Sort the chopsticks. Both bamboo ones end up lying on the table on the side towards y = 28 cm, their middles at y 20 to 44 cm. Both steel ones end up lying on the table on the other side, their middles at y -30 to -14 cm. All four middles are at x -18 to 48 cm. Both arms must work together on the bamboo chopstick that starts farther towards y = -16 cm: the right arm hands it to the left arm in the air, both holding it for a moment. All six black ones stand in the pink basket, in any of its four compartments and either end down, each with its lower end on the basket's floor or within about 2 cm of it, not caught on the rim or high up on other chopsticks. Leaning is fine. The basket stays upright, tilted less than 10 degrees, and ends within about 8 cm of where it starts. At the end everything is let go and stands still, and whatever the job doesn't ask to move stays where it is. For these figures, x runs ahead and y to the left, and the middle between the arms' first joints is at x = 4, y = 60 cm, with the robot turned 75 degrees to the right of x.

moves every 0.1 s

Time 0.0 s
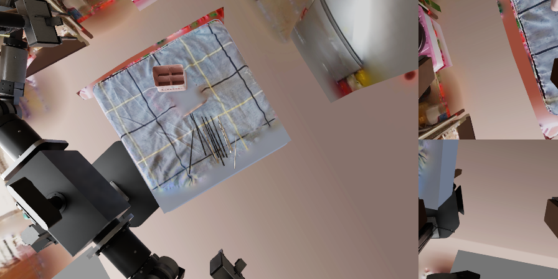C588 R516735158500600505568503427074e542718102 L369749364538587531522524405074e325755381

R499505508500498500500
R497510516500496500500
R495520531499491500500
R493529544499487500500
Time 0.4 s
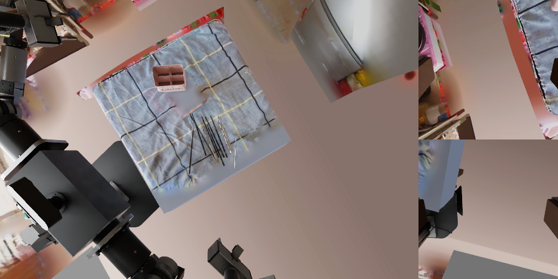C588 R514742169500600504575503434074e544719109 L369749364538587531522524405074e325755381

R491533549499486500500
R491534551499486499500
R491534551499486499500
R491534551499486500500
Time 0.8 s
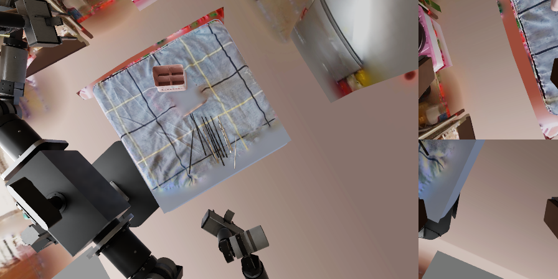C588 R510757191500600504588502452074e547724127 L369749364538587531522524405074e325755381

R491534551499486500500
R490534551499486500500
R490535552499485500500
R490535552499485500500
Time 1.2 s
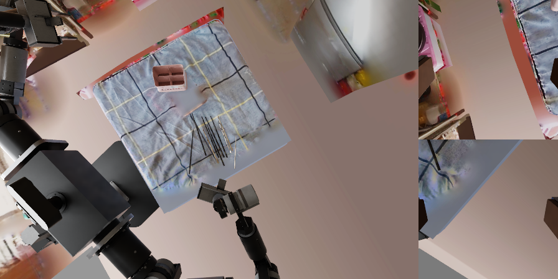C588 R507770212500600503595501470074e548730146 L369749364538587531522524405074e325755381

R490534551499486500500
R490534551499486500500
R490534552499486500500
R490534552499486500500
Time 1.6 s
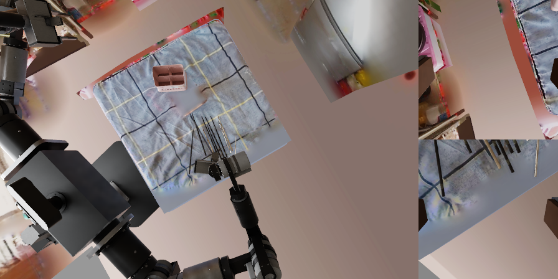C588 R503785235499600502600501491074e543739166 L369749364538587531522524405074e325755381

R489534551499486500500
R489534551499486500500
R490534551500486500500
R490534551500486500500
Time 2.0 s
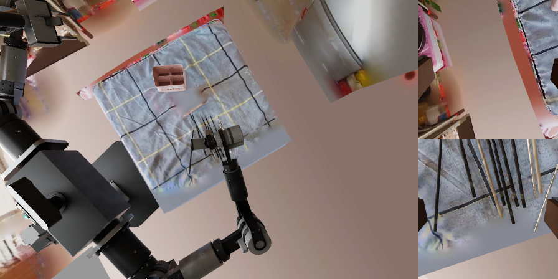C588 R499802261499600501599500516074e533746186 L369749364538587531522524405074e325755381

R490532548499487500500
R490529544499488499500
R493520530499492499500
R495512518499495500500
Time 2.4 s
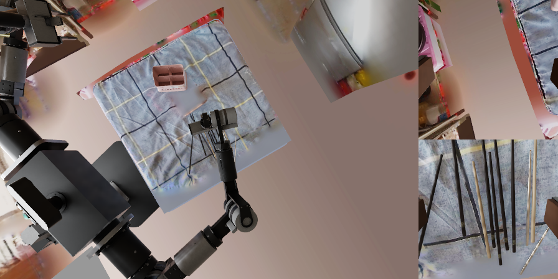C588 R495813277500600500595500531074e523750199 L369749364538587531522524405074e325755381

R498505509
R499501501
hold
hold
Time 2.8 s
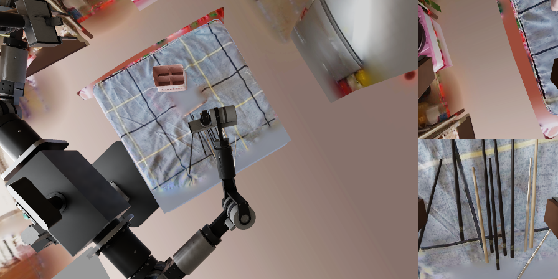C588 R495813278500600499595500532074e521751201 L369749364538587531522524405074e325755381

R496505503501500500460
R493511505501500500460
R486523509500500500461
R480533514500500500474
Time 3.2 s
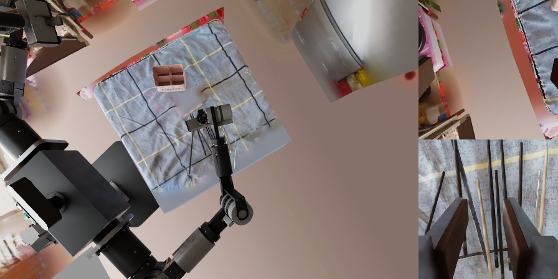C588 R491821282500600500595500532018e518755203 L369749364538587531522524405074e325755381

R477537516500499501491
R476538516
R477535514
R479533513
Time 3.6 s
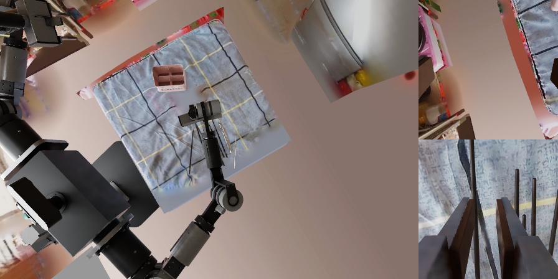C588 R481837289500600501594500533013e510763209 L369749364538587531522524405074e325755381

R486523509
R491513505
R496506503
hold
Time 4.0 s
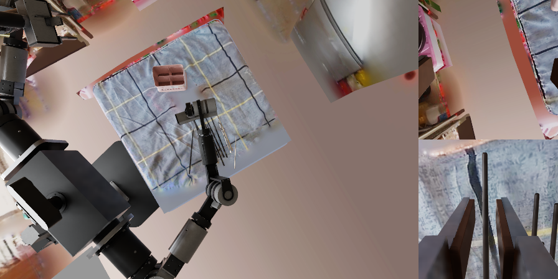C588 R478842291499600500594500533013e506766211 L369749364538587531522524405074e325755381

hold
hold
R500503498500498499500
R501506495
R501505496
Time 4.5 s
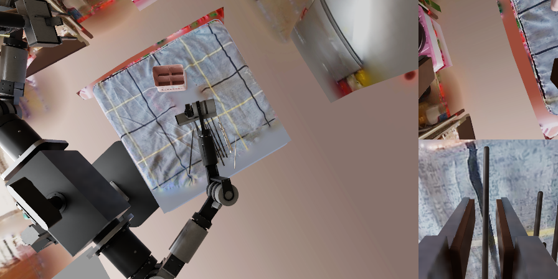C588 R478844290500600500594500535013e507767211 L369749364538587531522524405074e325755381

R501505497
R501507496
R501505497
R501505497
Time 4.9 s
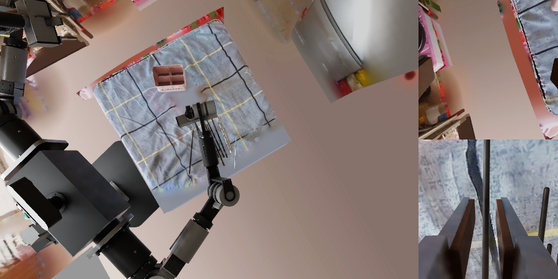C588 R478846288500600500594500535013e508768210 L369749364538587531522524405074e325755381

R502507497
R501505498
R500503498
R501503498
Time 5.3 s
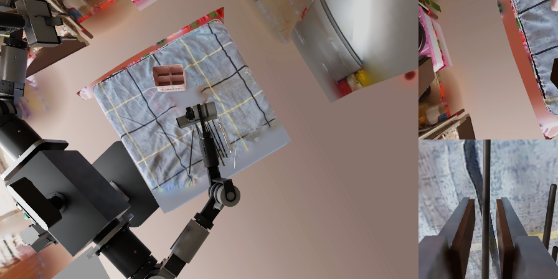C588 R479848287500600500594500535013e509769209 L369749364538587531522524405074e325755381

R501503499
R500503500
R500502500
R500502500
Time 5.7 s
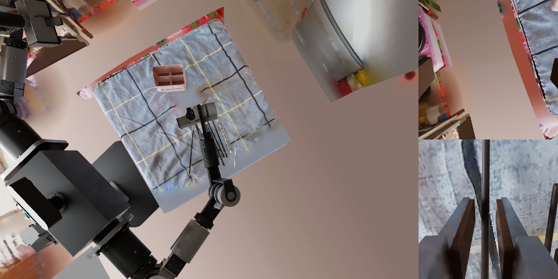C588 R479849287500600500594500535013e509770209 L369749364538587531522524405074e325755381

hold
R500501500
R500502500
hold
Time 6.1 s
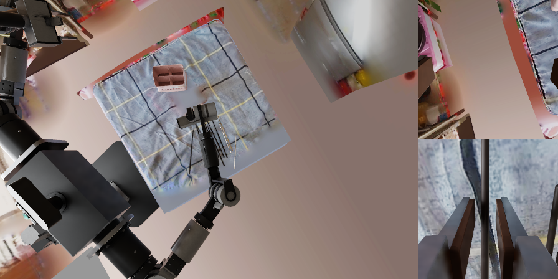C588 R479850287500600500594500534013e509770209 L369749364538587531522524405074e325755381

hold
R500501500
R500502500
hold
R500501500
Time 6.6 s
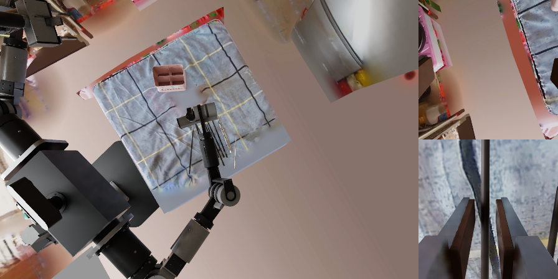C588 R479850287500600500594500534013e509771209 L369749364538587531522524405074e325755381

R500502500
hold
R500500500
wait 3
R500500500500500500487
R501500500500500500487
hold
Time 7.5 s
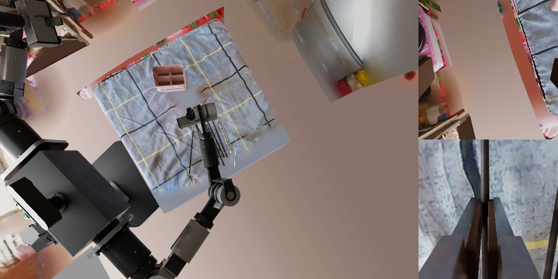C588 R479850287500600500594500534003e509771209 L369749364538587531522524405074e325755381

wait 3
R500496500
R500491501
R496477506503500502497
R492466511507500503497
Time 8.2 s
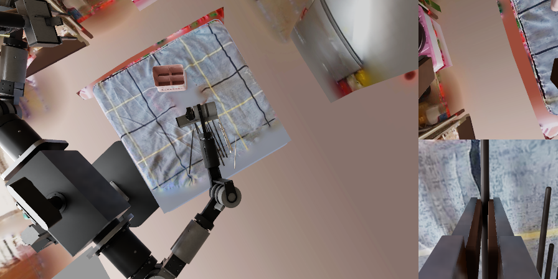C588 R477843289498600504594500535003e510767208 L369749364538587531522524405074e325755381

R487456519512501504497
R482449526516501505497
R480446529519501506497
R479445530520501507497
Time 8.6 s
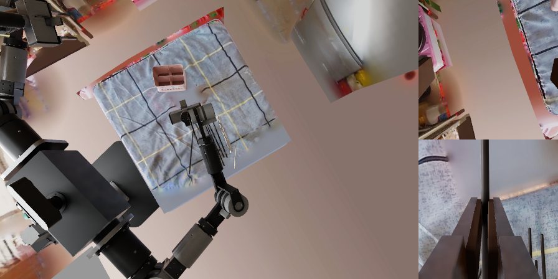C588 R469821301490595530594500533003e515761205 L369749364538587531522524405074e325755381

R479445529519500506497
R479445529519500506497
R479445529519501507497
R479445529519501507497
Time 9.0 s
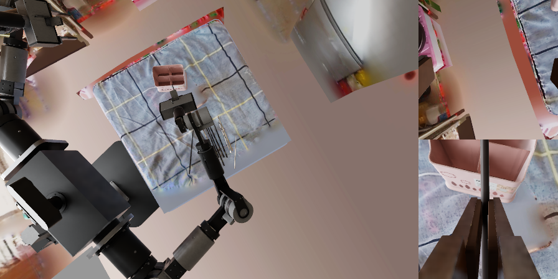C588 R460799312482583553594500533003e518758204 L369749364538587531522524405074e325755381

R478449530520500506497
R477454530520500506497
R476462531520501507497
R475468532521501508497
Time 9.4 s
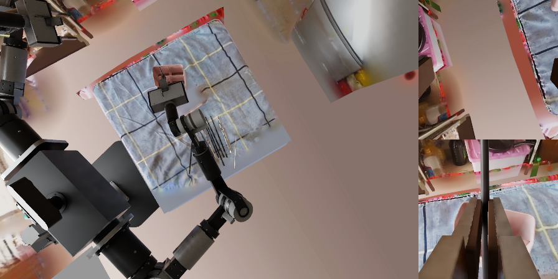C588 R448776329474555579595499532003e516761205 L369749364538587531522524405074e325755381

R474476532521500508497
R474483532521500507497
R475488530520500507497
R477490529519500507497
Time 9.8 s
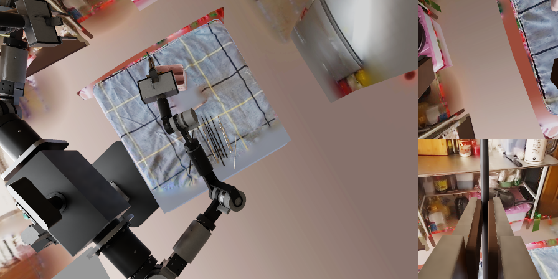C588 R438768341470527592595499532003e510773208 L369749364538587531522524405074e325755381

R484494520513501505497
R490498511507500503497
R495499505503500502497
hold
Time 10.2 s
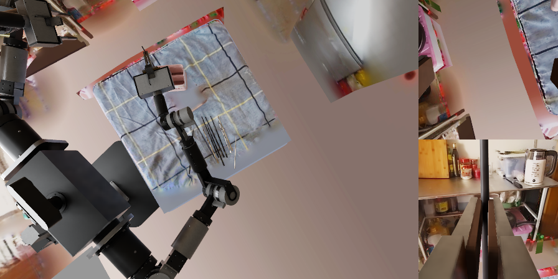C588 R434767347469512594595500531003e503781210 L369749364538587531522524405074e325755381

hold
hold
hold
R500505500
R500510500
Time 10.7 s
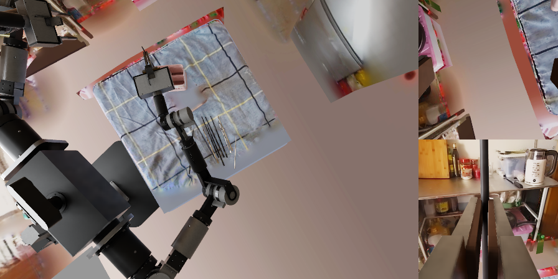C588 R433768347469512594595500531003e503782209 L369749364538587531522524405074e325755381

R500521500499500500497
R500530500
R500535500498500500497
R501538501
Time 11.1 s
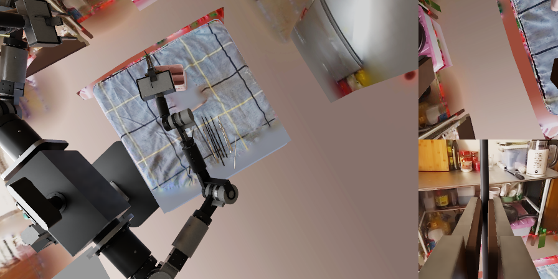C588 R433779347469513594595501531003e502787208 L369749364538587531522524405074e325755381

R501538501498500499497
R500539500
R500534500498500500497
R500531500
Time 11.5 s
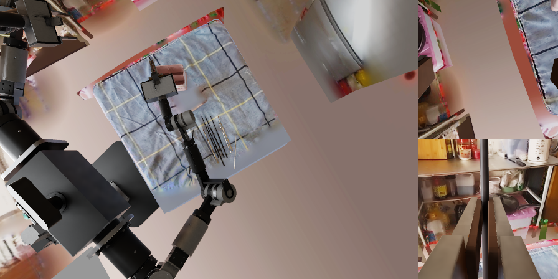C588 R434796348469516594595501531003e501793206 L369749364538587531522524405074e325755381

R500521500
R500513500
R500507500499500500517
R500503500499500500517
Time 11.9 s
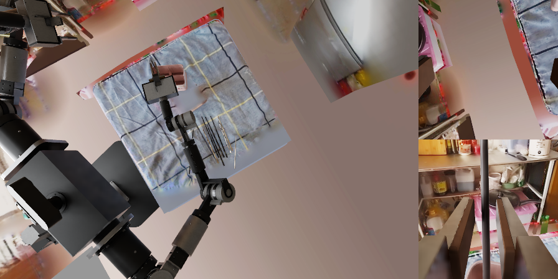C588 R434801348469517594595502531016e500795205 L369749364538587531522524405074e325755381

R500500500500500500506
hold
hold
hold
R502500493498501499500
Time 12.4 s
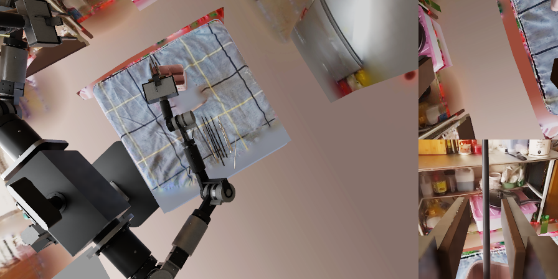C588 R434802347470518594595502531019e501795204 L369749364538587531522524405074e325755381

R504499486495501499500
R510498472489502499500
R515499459485504498500
R518502456483504498493
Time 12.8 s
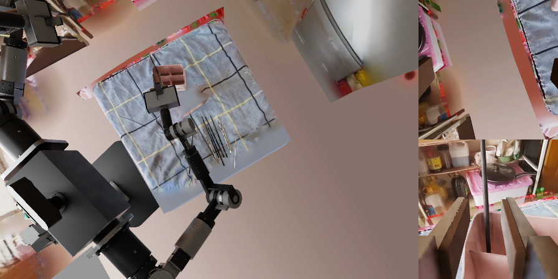C588 R439803333474537589597505526017e508793201 L369749364538587531522524405074e325755381

R520508455481504497493
R522514458480504497500
R524520460480504497500
R525525462479505497500
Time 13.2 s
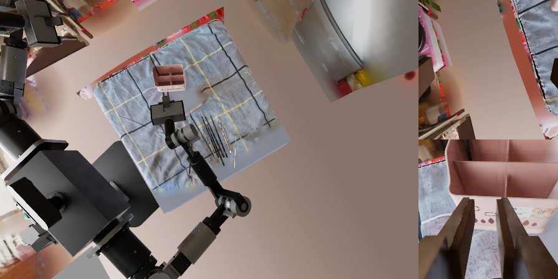C588 R447809316481562576598507518013e516784198 L369749364538587531522524405074e325755381

R525528463479505497500
R526529463479504497500
R526530463478505497500
R525529463478505497500
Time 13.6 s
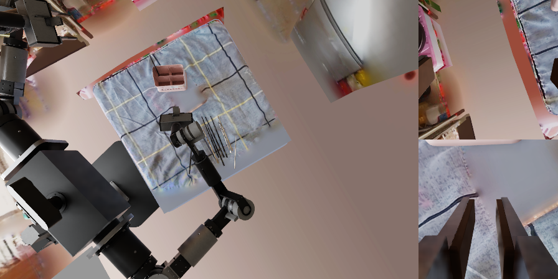C588 R459823298490585551599507508013e520778197 L369749364538587531522524405074e325755381

R525529463479504497500
R525529463479504497500
R525530463478505497500
R523527467480504497500
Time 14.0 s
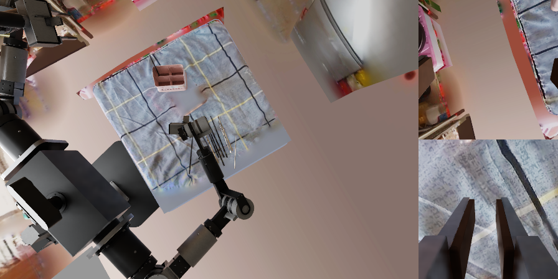C588 R472838279498599516600502499013e520775198 L369749364538587531522524405074e325755381

R520524470483504498500
R513516479488503499500
R507509488493501499500
R503504495497500499500
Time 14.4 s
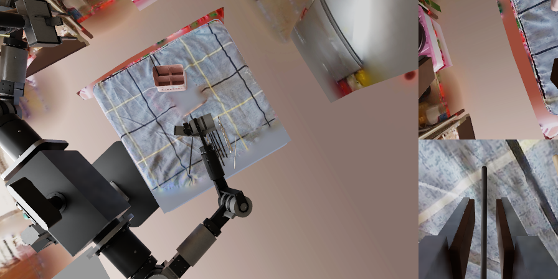C588 R477844271500600500600500495013e519775199 L369749364538587531522524405074e325755381

hold
hold
hold
R500505494
R499509487500501501500
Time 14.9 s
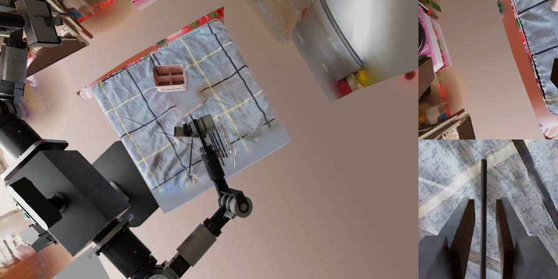C588 R477845269500600500600500495013e519776198 L369749364538587531522524405074e325755381

R499511487
R499511489
R499508493
R500506497
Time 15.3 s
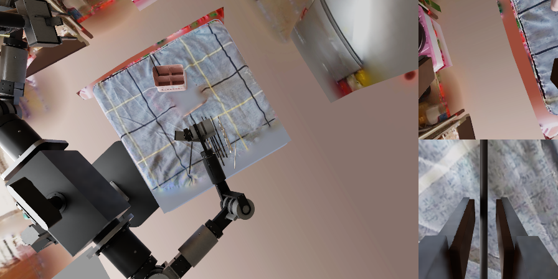C588 R476849266500600500600500494013e521779195 L369749364538587531522524405074e325755381

R500504499
R500503500
R500502500500500500487
R500501500500500500487
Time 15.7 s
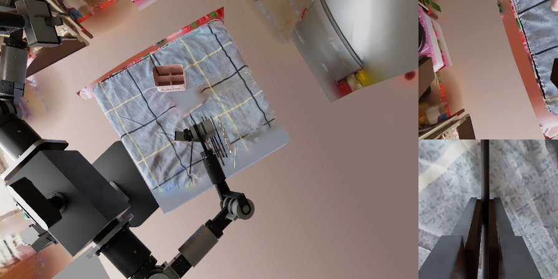C588 R476850265499600500600501494004e521780195 L369749364538587531522524405074e325755381

hold
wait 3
R500496500
R500492500
R498480506503500500497
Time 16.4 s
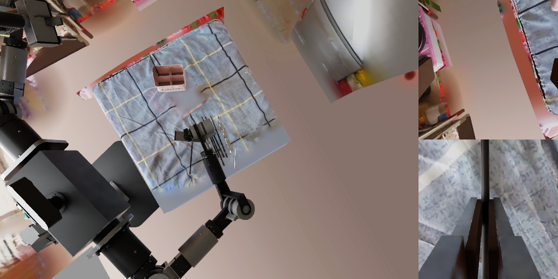C588 R476847266499600501600501495004e522778195 L369749364538587531522524405074e325755381

R495470512506500500497
R491461522511499500497
R487455530515498501497
R485452534517497501497
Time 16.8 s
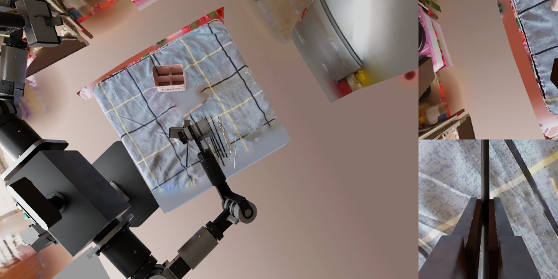C588 R471830277498598519600503497004e523771197 L369749364538587531522524405074e325755381

R484451536518497501497
R484451536518498501497
R484451536518498501497
R483450536518497501497
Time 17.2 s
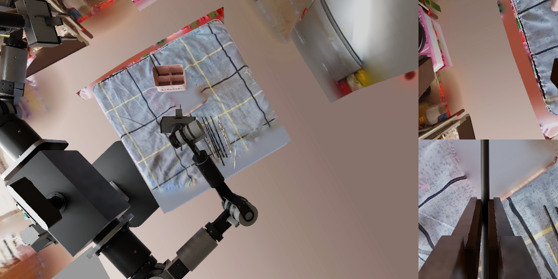C588 R464808293495589546600505502004e522764199 L369749364538587531522524405074e325755381

R483450536518497501497
R484451536519497501497
R484452536519497501497
R483457537518498501497
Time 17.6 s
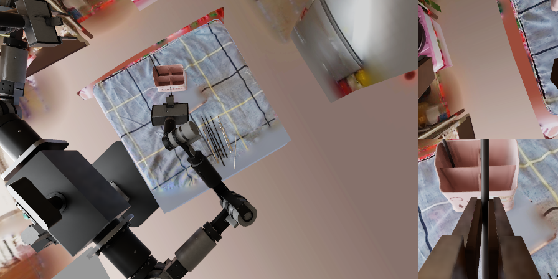C588 R457789308491574567600505508004e520760201 L369749364538587531522524405074e325755381

R482462539519498501497
R481469540520497501497
R480474540521497502497
R479480541521497502497
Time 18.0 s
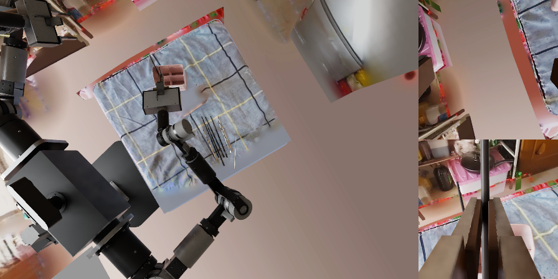C588 R447772328486544589599503514004e514765205 L369749364538587531522524405074e325755381

R479486542521496501497
R481490539520497501497
R483492536518498501497
R487495525512498501497
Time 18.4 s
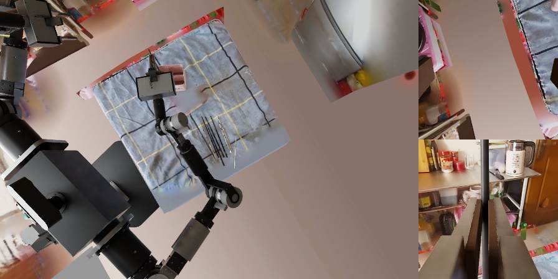C588 R439766345481516597598499519004e506776209 L369749364538587531522524405074e325755381

R492499514506499501497
R497499507503499501497
hold
hold
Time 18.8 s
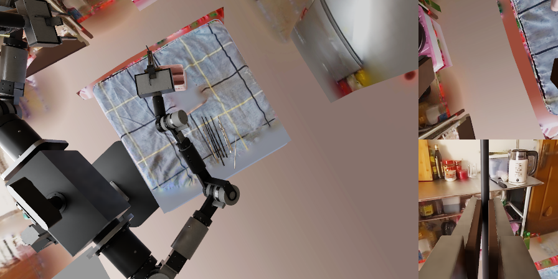C588 R438766348480512597598500521004e504779210 L369749364538587531522524405074e325755381

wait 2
R500505500
R500511500
R500522500499500500497
R500531500498501500497
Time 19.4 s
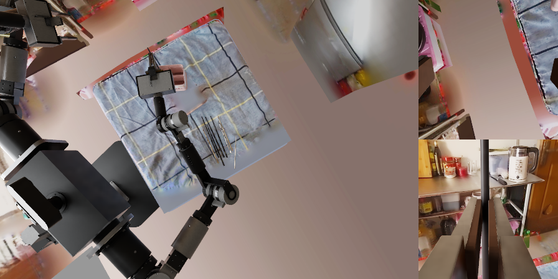C588 R438773348480512597598499520004e503783209 L369749364538587531522524405074e325755381

R500536500
R500538500498500500497
R500539500e498514495
R500538501498500500497
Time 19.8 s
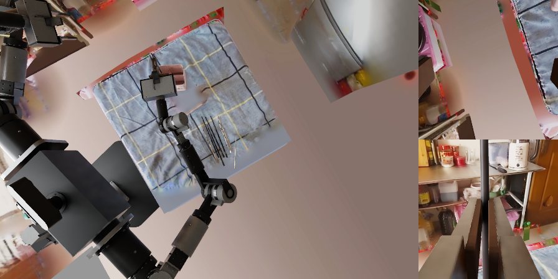C588 R438787348480514597598499520004e502790207 L369749364538587531522524405074e325755381

R500534501
R500530500499500500497
R500522500
R500513500499500500497
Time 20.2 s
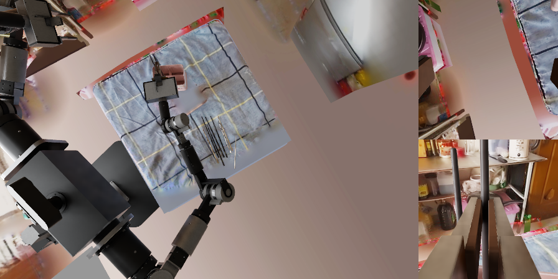C588 R438800348481516597598500520004e500795205 L369749364538587531522524405074e325755381

R499507500499500500517
R499502500500500500517
R500501500500500500506
hold
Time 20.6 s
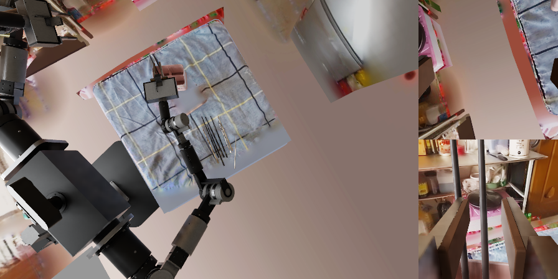C588 R438802348481517597598500520019e500796205 L369749364538587531522524405074e325755381

hold
hold
R501499492497499499500
R503499484495499498500
R508498470490499496500
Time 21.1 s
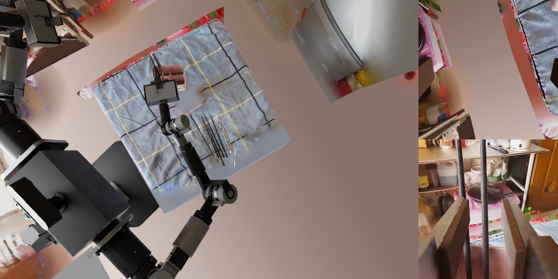C588 R439802342480524595598499521019e505791204 L369749364538587531522524405074e325755381

R512499457484498495500
R519503457482497494493
R525509460481497494493
R531515465481497494500
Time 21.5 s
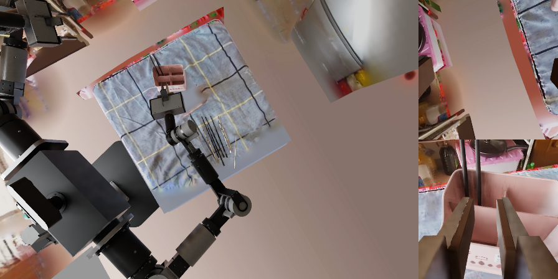C588 R446805326479549585597498525013e518774200 L369749364538587531522524405074e325755381

R536521470481498493500
R540526474480498493500
R540528475479497494500
R541528476480498494500
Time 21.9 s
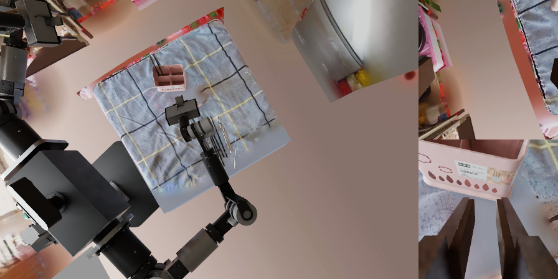C588 R465818311483578560595496531013e524763196 L369749364538587531522524405074e325755381

R541528476480498494500
R541529475479498494500
R540529476480498494500
R539529476480497494500
